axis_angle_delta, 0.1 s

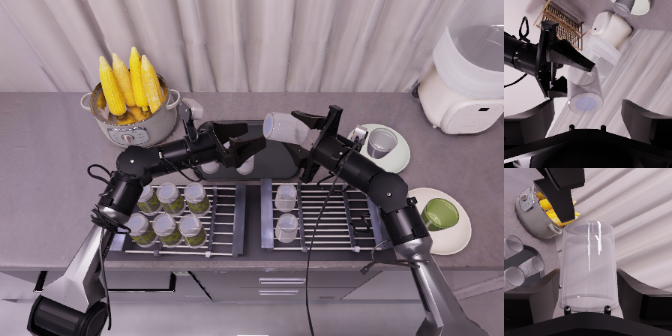R 407 -92 348, 74 65 -18, 45 -27 85, 58. L 382 -4 361, 39 -92 -11, 78 39 -49, 84. Camera 10 -11 859, 51 1 -86, -1 -100 -1

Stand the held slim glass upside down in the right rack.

right position: 0.3 -0.9 -0.3; rotation: 0.72 0.50 -0.49 6.5; gripper: 4.3
left position: -0.4 -0.6 0.6; rotation: -0.85 0.39 -0.36 4.4; gripper: 8.4
